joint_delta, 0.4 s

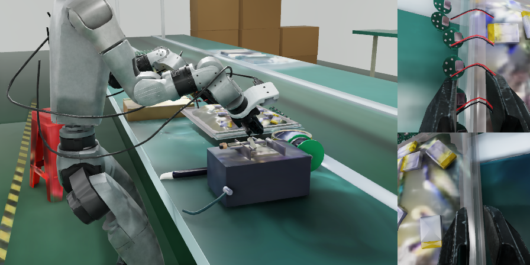R joints -38 -6 -26 10 2 72 28, 379 -151 43, 65 37 -67, 4 -89 -46, 13. L joints -29 22 -1 -2 -66 59 33, 369 111 48, 69 -24 -68, 4 -93 37, 21. Camera -52 -1109 337, 27 92 -28, 96 -28 -2

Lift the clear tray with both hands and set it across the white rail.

R347505462798484325438487 L333551438813607422275479
